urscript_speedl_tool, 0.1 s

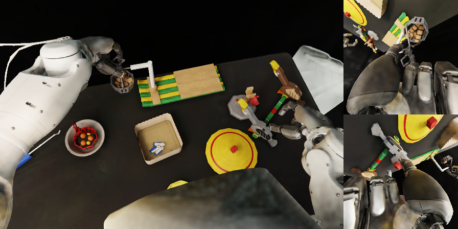R 332 686 294, -29 91 30, -68 2 -73, 42, tips -58 -64 202, -54 -116 202, -28 -75 100, -8 -78 94, 10 -86 82. L -157 596 433, 29 95 8, -22 -2 97, 35, tips -49 74 196, -47 118 196, -26 77 97, -6 80 93, 13 86 84. Camera 788, 0 91 42, 100 0 0

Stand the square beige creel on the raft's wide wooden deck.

speedl(in_tool([0.000, 0.000, 0.000, 0.00, 0.00, 0.00]), a=5) # right
rq_move(136) # right
set_thumb([0.000, 0.000, 0.000]) # right
set_index([0.000, 0.000, 0.000]) # right
set_middle([0.000, 0.000, 0.000]) # right
set_ring([0.000, 0.000, 0.000]) # right
set_little([0.000, 0.000, 0.000]) # right
speedl(in_tool([0.000, 0.000, 0.000, 0.00, 0.00, 0.00]), a=5) # left
rq_move(159) # left
set_thumb([0.000, 0.000, 0.000]) # left
set_index([0.000, 0.000, 0.000]) # left
set_middle([0.000, 0.000, 0.000]) # left
set_ring([0.000, 0.000, 0.000]) # left
set_little([0.000, 0.000, 0.000]) # left
